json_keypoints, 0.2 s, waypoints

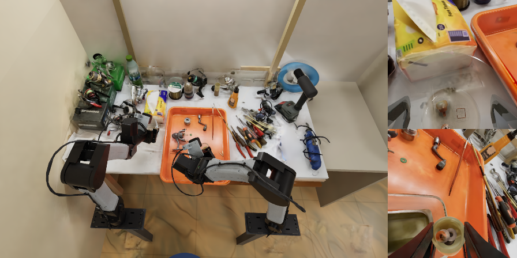R 277 -39 90, 84 -19 -51, 16 -81 57, 30. L 404 232 61, 79 -25 -56, -30 -95 0, 81. Camera -155 0 960, 53 2 -85, 3 -100 0
{"right": {"points": [176.2, -16.3, 150.8, 273.1, -18.6, 75.8, 281.2, -58.9, 104.1]}, "left": {"points": [309.5, 262.1, 128.3, 388.6, 183.5, 61.0, 419.4, 279.9, 60.6]}}

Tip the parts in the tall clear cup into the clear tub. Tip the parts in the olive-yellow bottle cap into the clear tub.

{"right": {"points": [189.3, -14.8, 158.8, 280.0, -24.2, 77.6, 299.8, -41.7, 114.4]}, "left": {"points": [309.4, 262.1, 128.2, 389.2, 185.5, 61.0, 418.7, 277.9, 60.6]}}
